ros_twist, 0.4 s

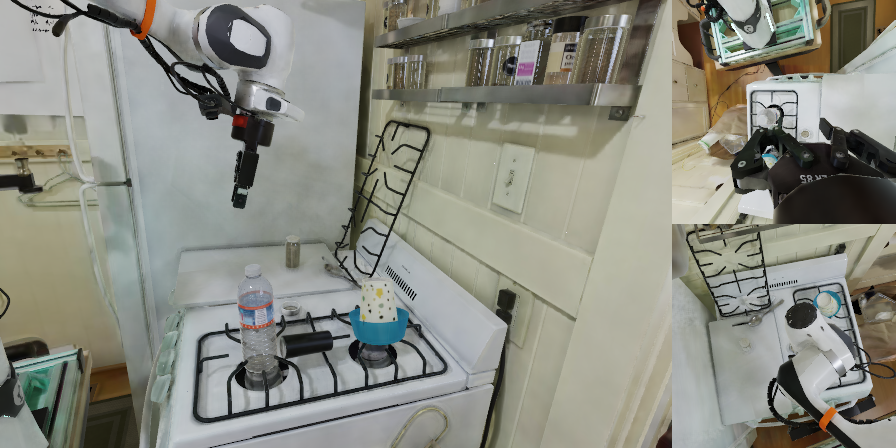R 400 138 302, -26 -10 -96, 17 97 -15, 66. Camera 247 -543 505, 45 83 -33, 89 -46 5

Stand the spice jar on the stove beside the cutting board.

twist: {linear: {x: 0.087, y: 0.091, z: -0.069}, angular: {x: 0.05, y: -0.12, z: -0.02}}
gripper: {position: 0.066}
